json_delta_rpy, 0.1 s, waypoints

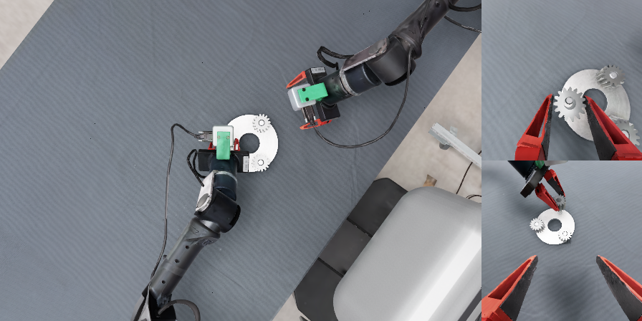R 338 -176 124, 38 51 -77, 80 -59 0, 86. L 425 -25 55, 35 -53 -77, -83 -56 1, 42. Camera 347 30 1037, 3 -4 -100, -81 -58 0

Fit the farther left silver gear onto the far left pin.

{"right": {"position": {"x": 0.3, "y": -2.3, "z": 0.2}, "rotation": {"roll": 0.1, "pitch": -0.2, "yaw": 0.3}, "grip": 1.00}, "left": {"position": {"x": -1.3, "y": -1.1, "z": -6.0}, "rotation": {"roll": -0.3, "pitch": -0.3, "yaw": -0.3}, "grip": 0.00}}
